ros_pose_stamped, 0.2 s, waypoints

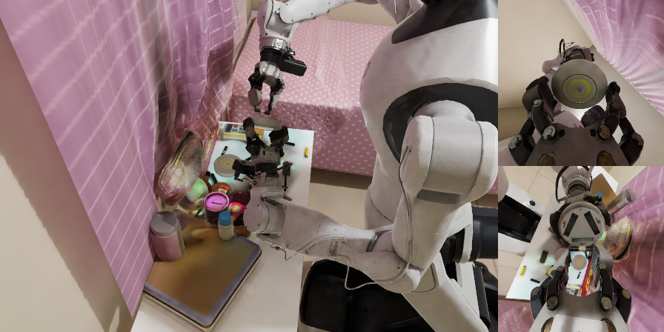R 367 -103 281, -3 76 -65, 83 39 41, 39. L 352 -53 263, 25 -83 49, 67 52 53, 95. Camera 174 754 936, 19 -68 -71, -97 -26 -1
right_pose: {position: {x: 0.3670, y: -0.1035, z: 0.2811}, orientation: {x: -0.420, y: -0.806, z: -0.360, w: 0.209}}
right_gripper: {position: 0.0389}
left_pose: {position: {x: 0.3521, y: -0.0526, z: 0.2629}, orientation: {x: 0.416, y: 0.288, z: -0.264, w: 0.822}}
left_gripper: {position: 0.0947}

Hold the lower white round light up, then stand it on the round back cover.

right_pose: {position: {x: 0.3644, y: -0.0923, z: 0.2727}, orientation: {x: -0.418, y: -0.806, z: -0.360, w: 0.213}}
right_gripper: {position: 0.0260}
left_pose: {position: {x: 0.3513, y: -0.0531, z: 0.2619}, orientation: {x: 0.419, y: 0.288, z: -0.265, w: 0.820}}
left_gripper: {position: 0.0595}
